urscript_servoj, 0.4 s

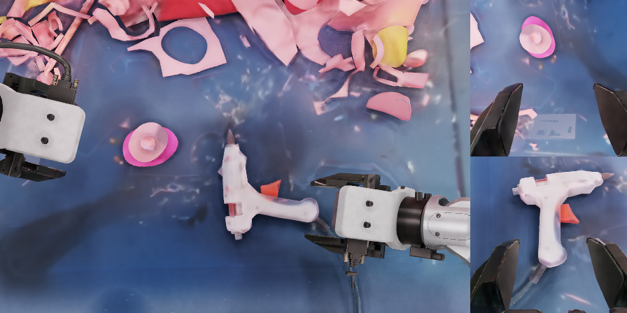R joints -19 -75 39 -13 32 -6 44, 185 -120 59, 9 76 -65, 99 -13 0, 54. L joints -95 83 -93 -4 -37 6 -66, 250 155 121, -10 -44 -89, -97 22 0, 59. Camera 174 -8 714, 11 -2 -99, 2 -100 3
servoj([-0.3293, -1.3011, 0.6869, -0.2258, 0.5536, -0.1024, 0.7657]) # right
rq_move(88) # right
servoj([-1.6513, 1.4535, -1.6161, -0.0764, -0.6491, 0.1041, -1.1606]) # left
rq_move(71) # left

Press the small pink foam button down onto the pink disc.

halt
